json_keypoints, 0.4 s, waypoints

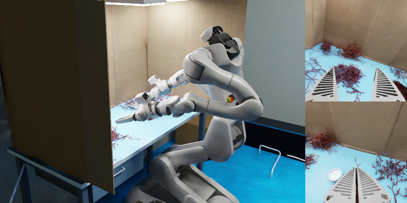R 549 -82 93, 75 39 -54, 46 -89 0, 1. L 362 254 170, 94 0 -35, 11 -94 31, 119. Camera -693 1451 819, 55 -76 -34, -81 -59 0
{"right": {"points": [458.6, -128.6, 157.3, 543.7, -72.7, 93.0, 553.4, -91.4, 93.0]}, "left": {"points": [249.0, 254.8, 211.6, 369.2, 189.0, 191.5, 353.8, 319.8, 148.5]}}

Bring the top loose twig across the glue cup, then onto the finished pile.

{"right": {"points": [530.3, -190.0, 153.9, 630.9, -173.8, 89.6, 632.1, -193.8, 89.7]}}
